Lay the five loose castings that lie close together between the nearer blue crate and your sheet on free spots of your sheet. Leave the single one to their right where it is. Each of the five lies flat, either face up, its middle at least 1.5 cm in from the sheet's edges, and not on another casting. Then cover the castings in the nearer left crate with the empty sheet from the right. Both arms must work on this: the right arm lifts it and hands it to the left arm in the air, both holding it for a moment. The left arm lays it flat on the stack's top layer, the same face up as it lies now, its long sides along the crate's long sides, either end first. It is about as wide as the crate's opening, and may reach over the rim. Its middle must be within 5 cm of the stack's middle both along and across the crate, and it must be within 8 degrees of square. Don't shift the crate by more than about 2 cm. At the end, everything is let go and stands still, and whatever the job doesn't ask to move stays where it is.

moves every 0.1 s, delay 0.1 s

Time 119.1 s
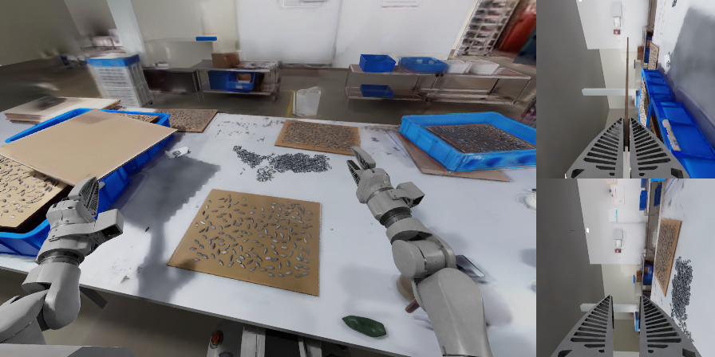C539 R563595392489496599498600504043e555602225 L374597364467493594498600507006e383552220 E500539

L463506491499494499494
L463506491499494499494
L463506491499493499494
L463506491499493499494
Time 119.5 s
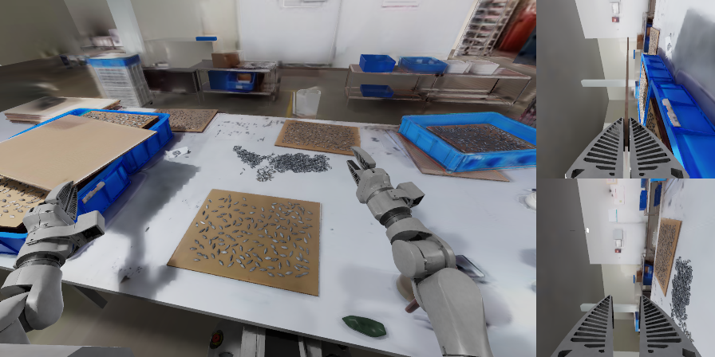C539 R563595392489496599498600504043e555602225 L360598361460494591497600506006e384552218 E500539

L461504491500493499494
L462503491500494499494
L463503492500494499494
L463504492500494499494
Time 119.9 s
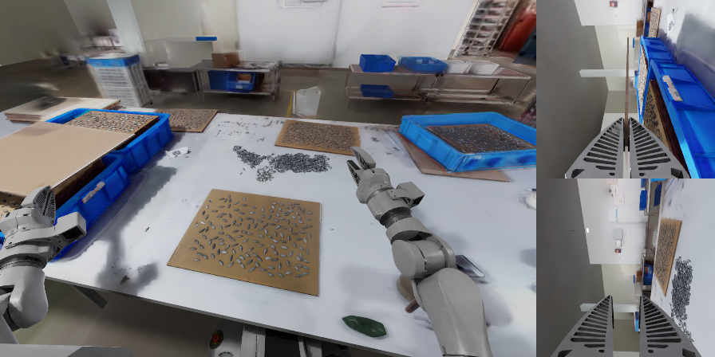C539 R563595392489496599498600504043e555602225 L346599357452494587497600505006e384552216 E500539

L463505492500494499494
L462505492500494499494
L464508493500495499494
L468509495500496498494
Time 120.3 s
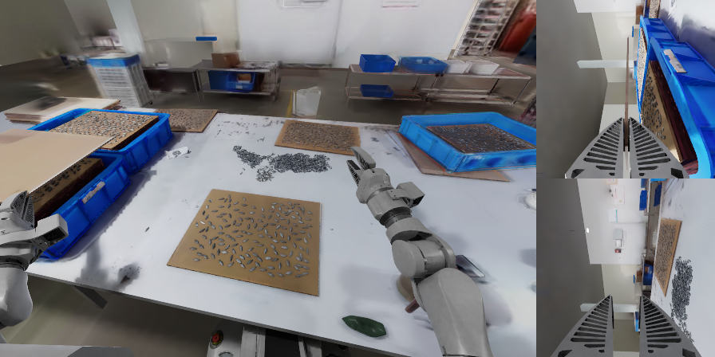C539 R563595392489496599498600504043e555602225 L332601354445495583496600504006e384553217 E500539

L478507497500497498494
L484508499
L486511499499499498494
L487510499
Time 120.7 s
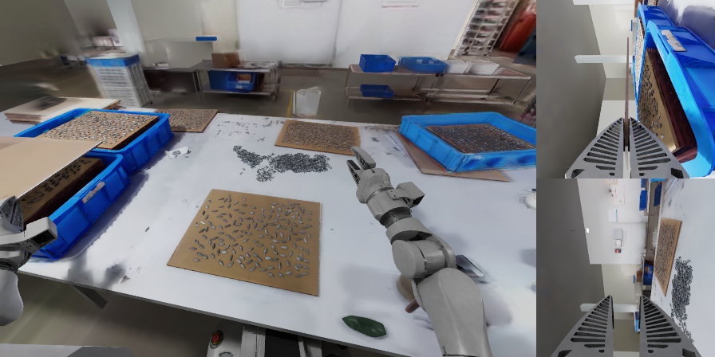C539 R563595392489496599498600504043e555602225 L323605353442496582498600503006e384554218 E500539

L489508500
L491507500500499499494
L495505500499499498494
L497504501
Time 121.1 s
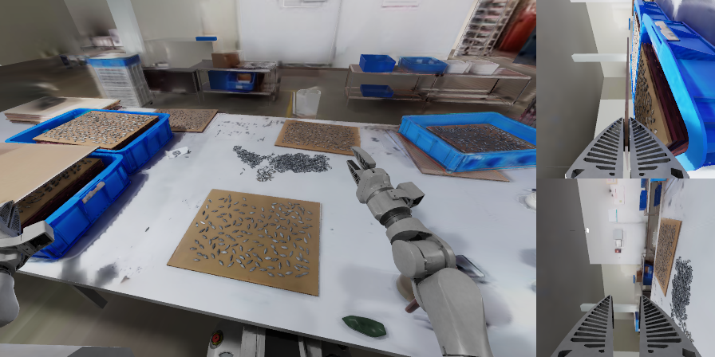C539 R563595392489496599498600504043e555602225 L320608352442498581499600501006e384554219 E500539

L497506500
L497507499499499498494
L498505500
L498505500499500498494
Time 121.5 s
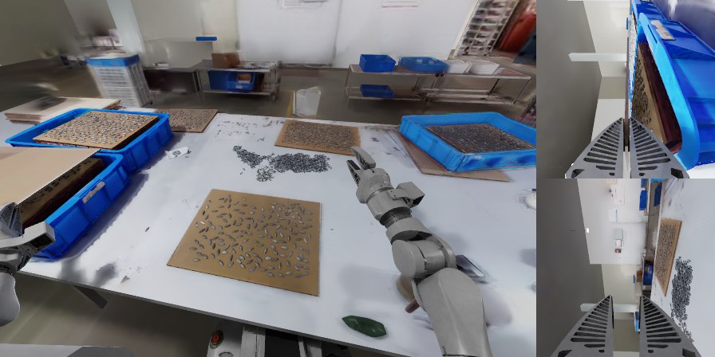C539 R563595392489496599498600504043e555602225 L320610353441500581500600500006e384554220 E500539

L498504499
L498502499
L499502499
hold
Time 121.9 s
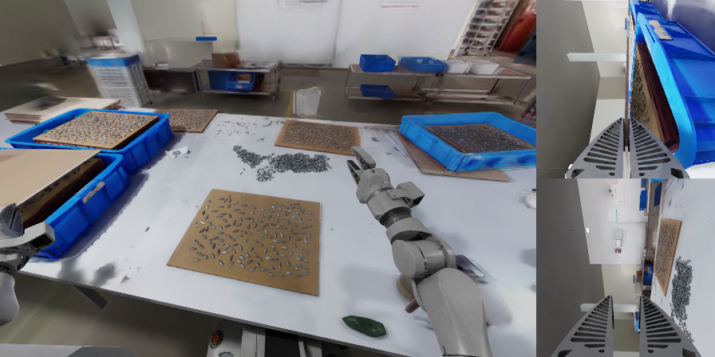C539 R563595392489496599498600504043e555602225 L319611352442501581501600499006e384554220 E500539

hold
hold
hold
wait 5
L499499501496500497528
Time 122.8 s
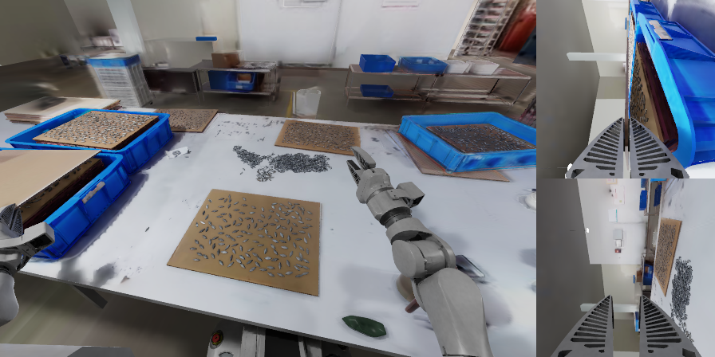C539 R563595392489496599498600504043e555602225 L319611352441501581501600499006e384553220 E500539

L498498502493500495528
L501505501489500493521
L502512500486500491500
L504512498485500490500
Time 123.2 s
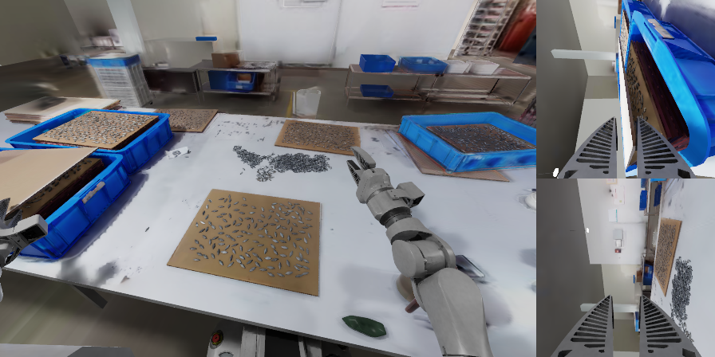C539 R563595392489496599498600504043e555602225 L318611353442515580510599489032e382547218 E500539

L506511495486500490500
L512509487491501493500
L515507481495501497500
L518507474497500499500
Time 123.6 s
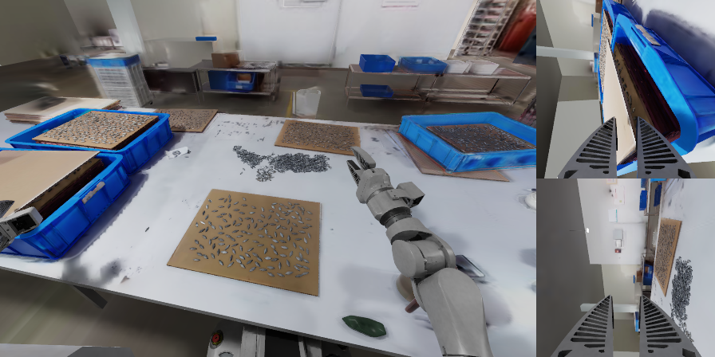C539 R563595392489496599498600504043e555602225 L321613350445533577521594474032e381539216 E500539

L520503472
L519498472
L514494476501499502500
L511494481
